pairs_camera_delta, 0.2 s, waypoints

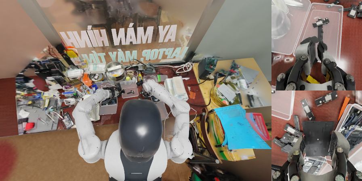R 98 32 1281, -8 30 95, 85 -48 22, 55. L -123 20 1297, 83 -8 55, 34 86 -38, 0. Camera 1237, 1 -41 -91

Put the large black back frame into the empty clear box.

R: position x=-1 y=-1 z=-2 rotation rx=+0.0 ry=-0.1 rz=+0.0 grip=-9 | L: position x=-1 y=+3 z=+1 rotation rx=-0.4 ry=-0.3 rz=+0.4
